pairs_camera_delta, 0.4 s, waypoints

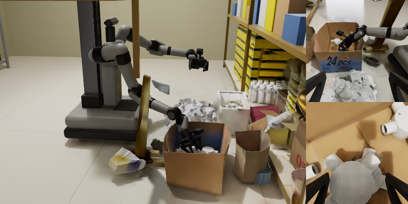R 239 272 1595, 50 86 -13, -65 27 -71, 78. L 292 -219 1937, -33 57 -76, -94 -15 30, 88. Camera 885, 0 -94 -34

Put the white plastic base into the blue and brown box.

R: position x=+3 y=-59 z=-21 rotation rx=+0.5 ry=-0.9 rz=+0.4 grip=+2 | L: position x=+0 y=+0 z=+0 rotation rx=-0.4 ry=+0.2 rz=+0.0 grip=+2
